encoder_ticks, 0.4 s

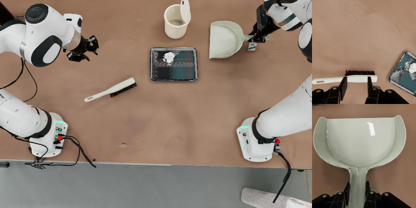R joints 15 15 -22 -134 41 139 -125, 500 -522 88, 3 36 -93, 100 -7 0, 30. L joints -33 -41 -12 -161 -15 131 -66, 272 268 280, 13 -19 -97, 54 -81 23, 40. Camera -190 -8 1175, 27 -1 -96, 2 -100 1
2224,2214,1796,522,2514,3625,630,30,1673,1579,1909,216,1876,3544,1292,40

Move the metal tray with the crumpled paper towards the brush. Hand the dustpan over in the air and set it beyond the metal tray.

2216,2254,1808,536,2540,3637,598,0,1673,1579,1909,216,1876,3544,1292,40
